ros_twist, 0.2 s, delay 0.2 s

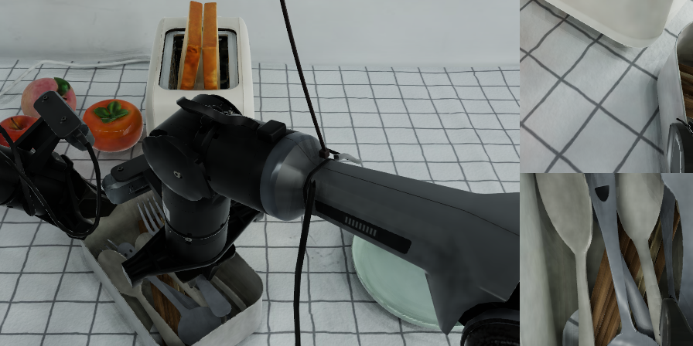R 366 85 46, 20 8 -98, 56 -83 5, 11. L 452 199 56, 41 -53 -74, -79 -62 1, 2. Camera 12 30 520, 73 -2 -68, -1 -100 2

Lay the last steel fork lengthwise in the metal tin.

right_twist: {linear: {x: -0.001, y: 0.000, z: -0.003}, angular: {x: 0.01, y: -0.02, z: 0.03}}
right_gripper: {position: 0.026}
left_twist: {linear: {x: 0.000, y: 0.000, z: 0.000}, angular: {x: 0.00, y: 0.00, z: 0.00}}
left_gripper: {position: 0.000}
